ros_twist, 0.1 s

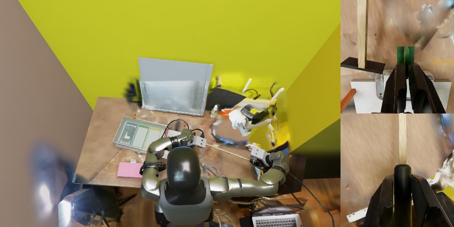R 159 -377 98, 20 38 -90, 88 -47 -1, 18. L 265 -67 55, -7 -21 -98, -96 29 0, 4. Camera -143 41 1156, 50 1 -87, -3 -100 -2

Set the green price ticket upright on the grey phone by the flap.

right_twist: {linear: {x: 0.000, y: 0.000, z: 0.000}, angular: {x: 0.00, y: 0.00, z: 0.00}}
right_gripper: {position: 0.000}
left_twist: {linear: {x: 0.001, y: -0.002, z: -0.010}, angular: {x: 0.00, y: 0.00, z: 0.00}}
left_gripper: {position: 0.000}
